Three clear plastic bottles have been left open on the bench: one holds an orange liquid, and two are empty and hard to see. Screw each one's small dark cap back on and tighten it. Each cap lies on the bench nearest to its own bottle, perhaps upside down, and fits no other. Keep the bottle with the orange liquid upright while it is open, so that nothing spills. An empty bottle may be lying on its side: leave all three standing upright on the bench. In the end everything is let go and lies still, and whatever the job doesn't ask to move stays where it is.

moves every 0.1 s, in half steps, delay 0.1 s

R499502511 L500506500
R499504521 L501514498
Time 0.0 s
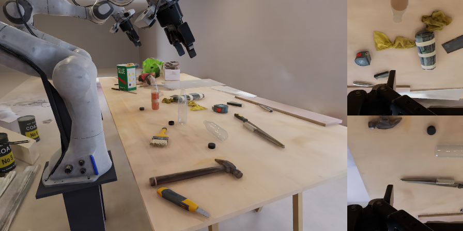C520 R511515427544589516466500594088e366471391 L445511600549586518461503592087e309472530

R498510555499496502500 L500532496501502503500
R499514586498494504500 L501548494502506505500
R500520626497484507500 L500568491502512514500
R502526654494476513500 L499582488503518521500
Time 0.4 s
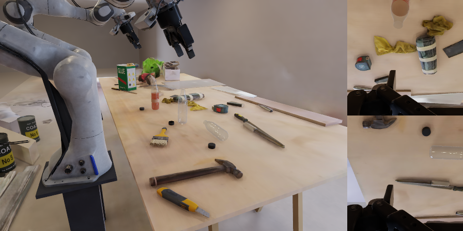C520 R509517437542589516462501592088e370468390 L444517599546587516463502593087e310471530

R505530671492462521500 L499594488505524527500
R509530677492452525500 L500602487503528530500
R515530678493440530500 L500608487503530530494
R520532678494432532500 L499610488501530531494
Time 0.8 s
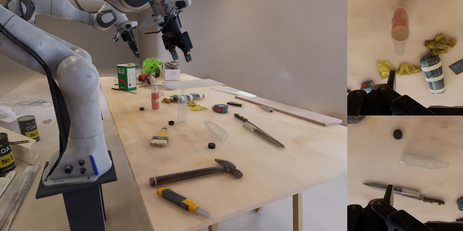C520 R507523461529594520442500582088e385458389 L442532596535593513474497596087e313468532

R522536674496428531500 L498612490500528529489
R522538672498426532500 L497614492498528528494
R520542669502426532500 L497616492497528525489
R516542667505424531500 L497618492497528525494
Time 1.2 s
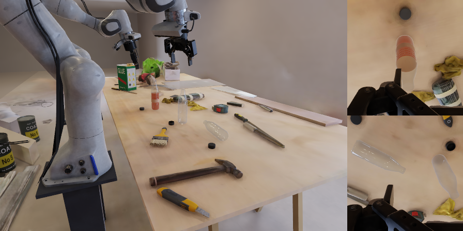C520 R507529486507596526417491555088e409447398 L440549594523597508487495599074e320461538

R514544666510424529500 L497618492497528525491
R512546665515424529500 L497620492494528526500
R511548664520424527500 L499620493494528526500
R511550664523426526500 L500622496494526526500
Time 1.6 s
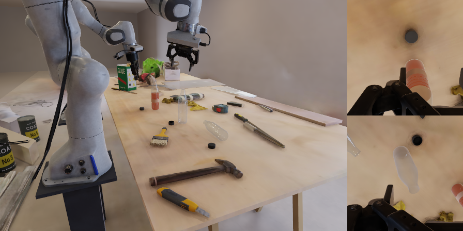C520 R506537510483594530405476520088e430445415 L438566591512599504500496600065e331453545

R509554664530426525500 L505626498494524522500
R506556664535426523500 L507632499495522520500
R503560661540428523500 L513628502498516514500
R500562659545428521500 L516622503499510511500
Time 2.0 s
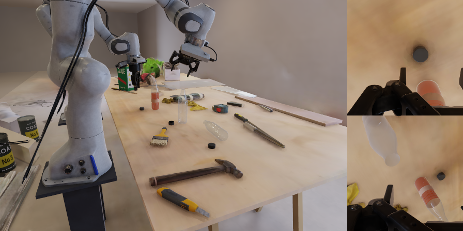C520 R505547532460585533409464481088e446451434 L438583590504600500510499599065e350446553

R494564657551430522500 L518602504498506508500
R493564654556432522500 L520586505499504506500
R490564648562436523500 L519558507
R488562643568438524500 L520536509
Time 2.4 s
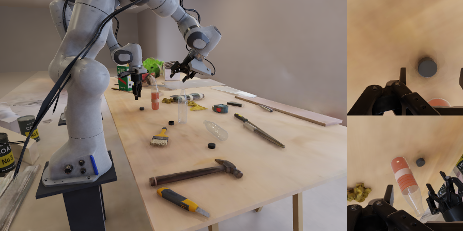C520 R500559554440572535426465443088e461466451 L439596589501600500512500599065e367444558

R480562636575442524500 L518518509
R474562634577446523500 L516508508
R460564627574454522500 L514502507
R447566621570462520500 L513502506
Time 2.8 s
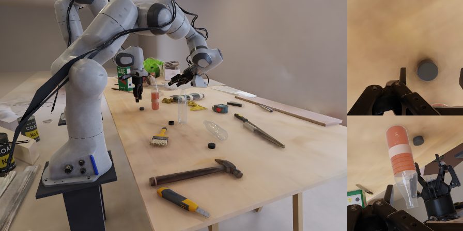C520 R493571572423552537449483416088e474487462 L440598590500600501512499599065e373444560

R436556602550476515500 L511502505
R432544583535486510500 L509502504
R446522558522492506500 L510502502
R463506545513498502500 L510502502
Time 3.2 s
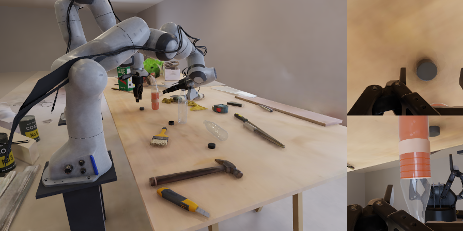C520 R481582584415539536459496409088e477504468 L440598590500600501512499599065e373444560

R485492531509500500500 L510502502
R501486521507502499500 L510502502
R509486513507502499500 L510502502
R510488511507502499500 L510502502
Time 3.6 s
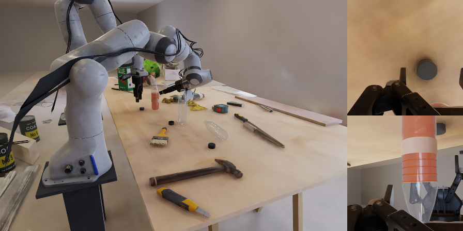C520 R478582586415539536460497408088e476506470 L440598590500600500513500599065e373444560

R508490511506502501500 L507502503
R507492508506502501500 L505502503
R507492508506502501500
R507492508506502501500
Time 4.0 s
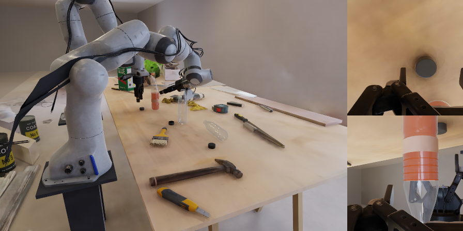C520 R478581586415539536460497408088e476506470 L441598590500600500513500599065e374444560

R507492508506502501500
R507492508506502501500
R507494508
R506496505
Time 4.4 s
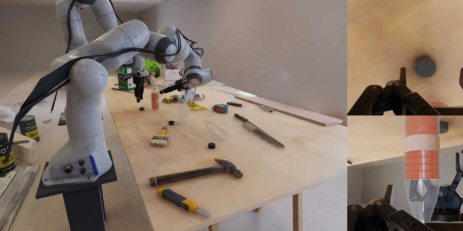C520 R479581587415538537459499409088e476506470 L441599590500600500513500599065e375444560

R503498504
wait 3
L501506498
L505512498
R496504505 L512526497500498500500
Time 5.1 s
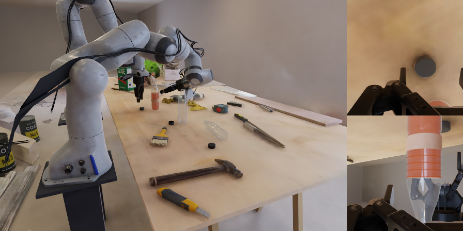C520 R479581587415538538459500409088e476506470 L442599590501600500513500599065e376445560

R489508508 L519538493
R475516515 L517552497
R462524520500498500500 L513562500501498503500
R446530525 L509562504
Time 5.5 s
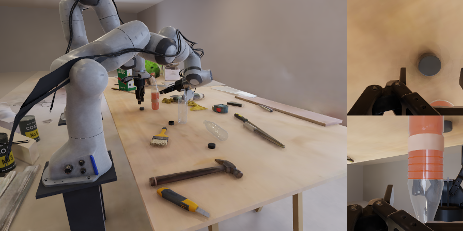C520 R477582589415537538459500409088e476507471 L443604589502600499511500599065e383446561

R435534529 L505558503
R436530527 L506546501
R441526523 L507534499
R456520514 L507524499
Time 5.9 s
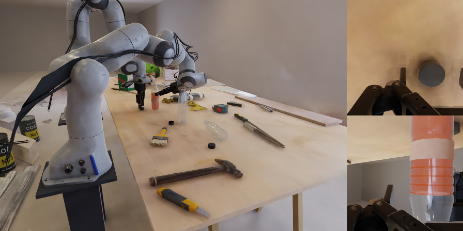C520 R468586594415537538460500408088e473509473 L443610589501600500511500599065e393448561

R468514507 L506516501
R480510500 L504512502
R486506498 L504508502
R489504495 L504506502
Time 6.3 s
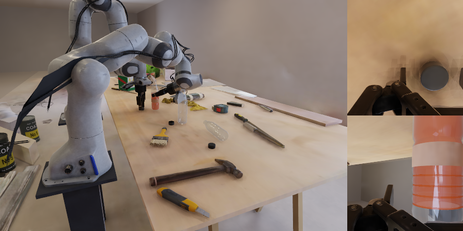C520 R465588595415537537460500408088e472510475 L444612589500600500511500599065e396450561

R492502494 L504504502
R492502494498500499492 L504504502498500499493
R492502494498500499492 L502502501498500499493
R493502492498500499489 L502502501500500500490
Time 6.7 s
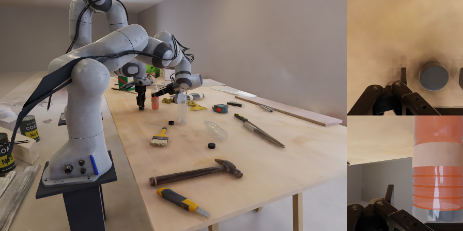C520 R465588596415537538460500409079e472510475 L444612589501600500511500599058e397450561

R493502492498500499495
R493502492498500499490 L502502501500500500491
R493502492498498499495 L502502501499500502495
R493502492498498499490 L502502501499500502491
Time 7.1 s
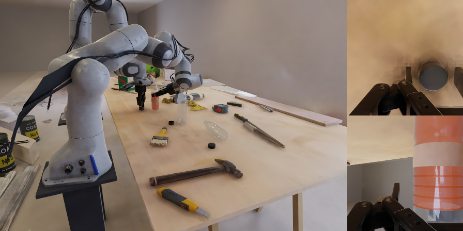C520 R465588596415537538459500409069e472510475 L444612589501600500511500599049e397450561

R493502492499498497495 L500502500499500502495
R493502492499498497460 L500502500499500502460
R493502492498500499460 L500502500499500502460
R493500492496500498460 L500502500499500502460
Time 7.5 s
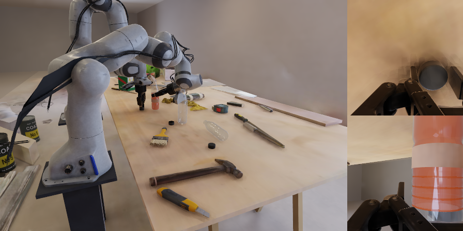C520 R464588596415537538460500409056e472510475 L444612590501600500511500599033e397450561

R494500493496500498460 L500504500499500502468
R494500493496500498460 L500498500499500502468
R494500493496500498460 L501494498499500502468
R494500493 L501472498
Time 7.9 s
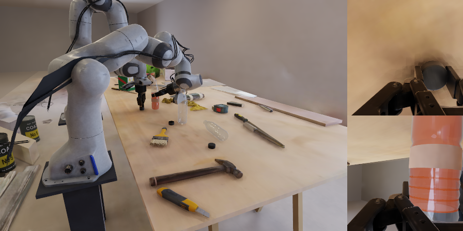C520 R464588596415537538460500409055e472510475 L444612590501600500512499599032e396449561

R494500493 L500450500499496502490
R494500493 L496416503497468501490
R494500493 L493388501496440498490
R494500493 L490370502495412496490
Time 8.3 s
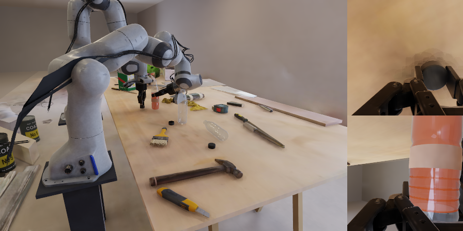C520 R464588596415537538459500409055e472509475 L445606592499600502501498600032e388447561

R494500493 L488362503495394496490
R496500494 L486360507497384496490
R498500495 L489362510498382499490
L497362512500382500490
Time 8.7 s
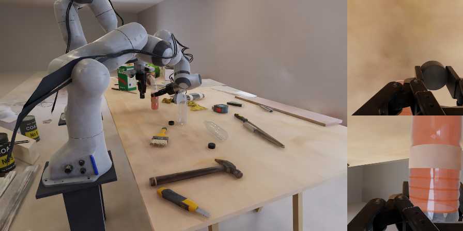C520 R463588595415537538459499409055e471508475 L445588595501600499447501585032e368444558

L502364514502382501490e390508452
L511366514502382501490e416510453
L516370514501380503490
L523376511501380503490
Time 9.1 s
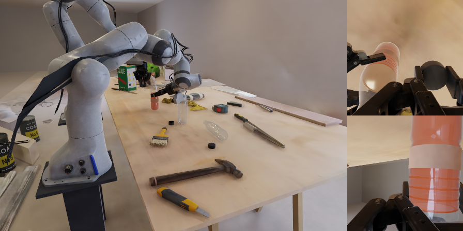C520 R463588595415538537459499409055e471508474 L448569598501600500408501539032e355444553

L531382508499378502490
L539392501498374504490
L545402499496372503490
L552420494496374503490
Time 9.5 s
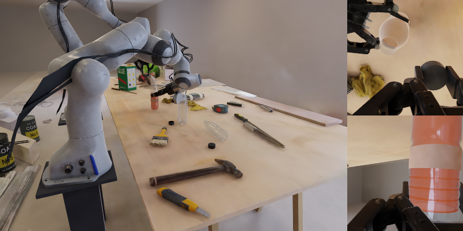C520 R463588595415538537459499409055e471508474 L452555600502600501401502485032e353445548

L557438492496376503490
L552488483496408505490
L548532478496438505490
L534552479495466506490
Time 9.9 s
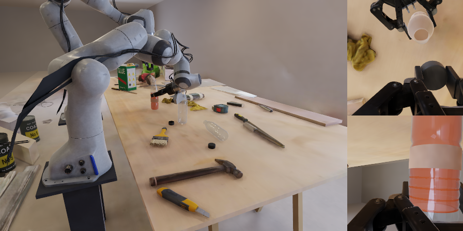C520 R463588595415538537459499409055e471508475 L460547598501600501426502433032e357444547

L527552484498482504490
L520532494499490502490
L516514499500492500490
L511500501501494498490
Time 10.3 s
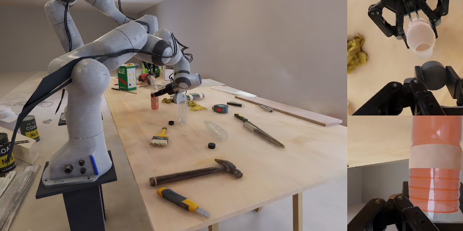C520 R463588594415538537459499409055e471508474 L462555596498600500430499429032e363444549

L511494501502494496490
L511494501
L509494500
L507494499
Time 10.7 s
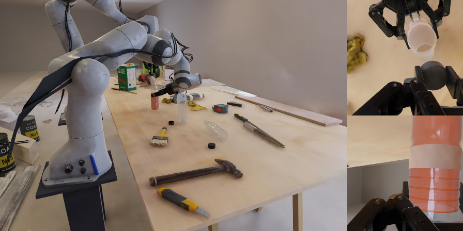C520 R464588594415538537459499409055e471508474 L463554596499600500430499429032e363444549

L507494499
L507494499
L507494499
L507494499
L505496498
L503496499
hold
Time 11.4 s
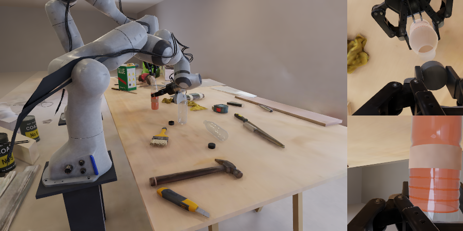C520 R464588594415538537460499409055e471508474 L464554596499600501431500427032e363444549

hold
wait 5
L501502498496500500490
L504508497491500500490
L506520496491502500490
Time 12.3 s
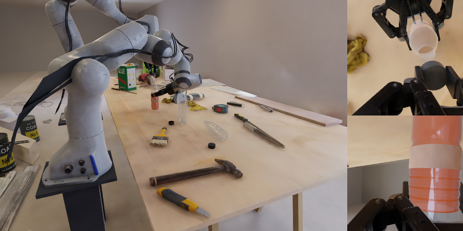C520 R464588594415538537459499409055e471508474 L464554596500600499432500426032e364444549

L509532495493504501490
L511540496495504502490
L513546495496504503490
L512546494
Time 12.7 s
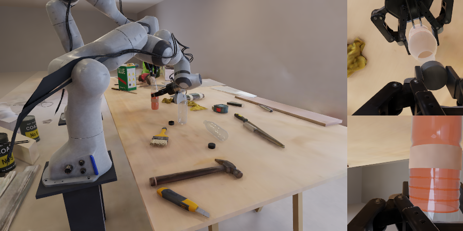C520 R464588595415538537460499409055e471508475 L465557595500600497433498426032e365444550

L510542494
L507540494
L504538495
L503540495
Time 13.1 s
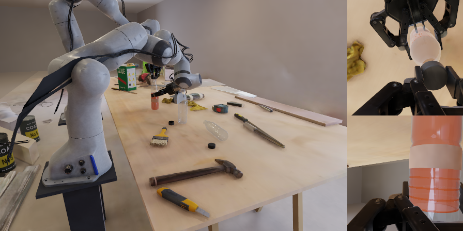C520 R464588595415538537460499409055e471508475 L466561595500600497433498426032e369444551

L501542494
L499536493
L498536495
L499534497
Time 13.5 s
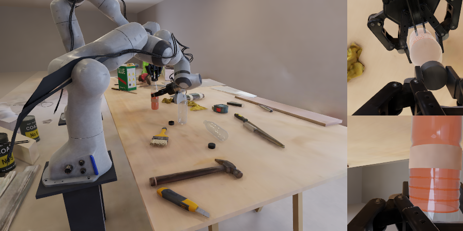C520 R464588595415538537459499409055e471508475 L466564595500600497433497426032e370444552

L499532497
L499534497
L499538497
L499536497500512500490
L499534497500520500490
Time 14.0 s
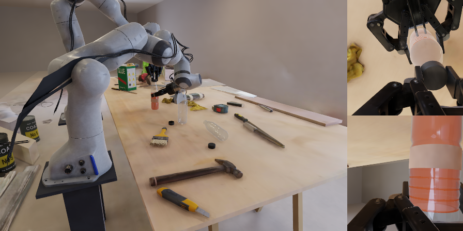C520 R464588595415538537459499409055e471508475 L467564595500600497432497426032e371444552

L499534497498544499490
L499534497499566497490
L499534497499580497490
L499534497499586497490
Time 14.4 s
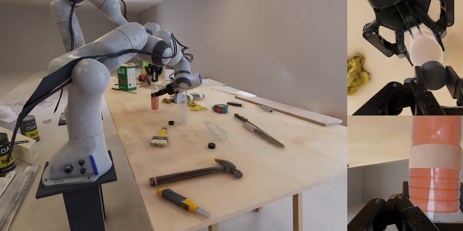C520 R464588595415538537459499409055e471508475 L467564594500600497416498446032e371444552

L499534497499590497490
L499532497499590497490
L499532497499592497490
L499532497499592497490
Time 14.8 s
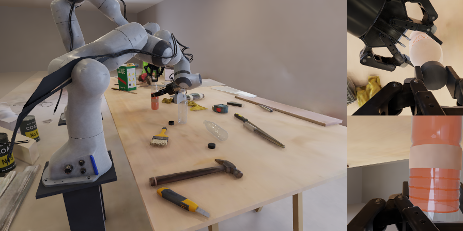C520 R464588595415538537459499409055e471508475 L467565594500600497401500486032e370444553

L499532497499592497490
L499532497499592497490
L499532497499592497490
L498532499499592497490
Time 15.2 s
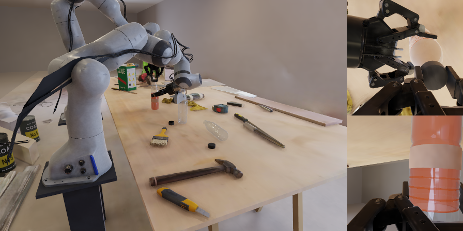C520 R464588595415538537459499409055e471508475 L467565594501600497405502531032e370444554

L498532499501592498490
L499528497501590498490
L498528499501590498490
L500524500501592498490
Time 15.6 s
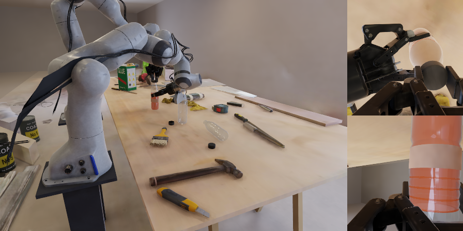C520 R464588595415538537460499408055e471508475 L467566594501600496427503568032e370444554

L500522500501592498490
L501520498501592498490
L498520499501594498490
L498520499501594498490
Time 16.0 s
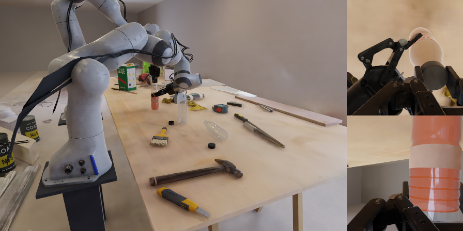C520 R464588595415538537460499409055e471508474 L467566594502600496464505593032e370444555

L496520500503594499490
L496520500503592499490
L494520499503592499490
L494520499502594501490
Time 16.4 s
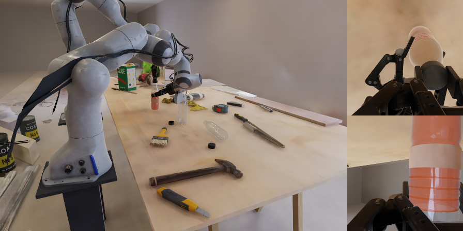C520 R464588594415538537460499409055e472508474 L468566594502600495507504600032e369444556

L494520499502594501490
L492520498502594501490
L491520500502594501490
R497500501 L491520500504596502490
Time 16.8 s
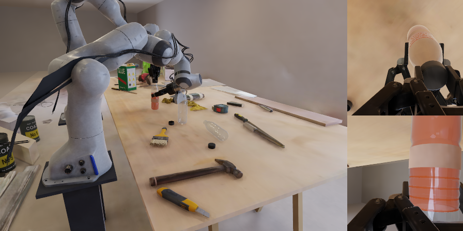C520 R464588595415538537459499409055e472508474 L468566594503600495549503587032e369444556

R496500500 L500500500500500500490
L500500500500500500490
L500500500500492500490
hold
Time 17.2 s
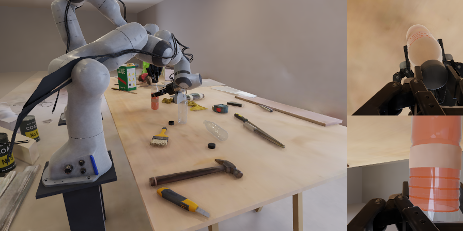C520 R464588595415538537459499409055e472508474 L468566593503600495558503582033e369444557

hold
hold
L500502500505520503490
L500504500513540506490
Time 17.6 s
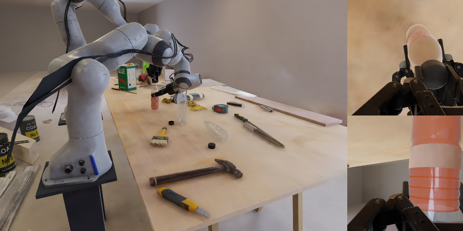C520 R464588595415538537459499409055e472508474 L468566593503600495558503582033e369444557

L500504500511560505490
L500504500509570504490
R498500499500498500533 L497504501505556503533
R498500499500498500533 L496504503504540502533
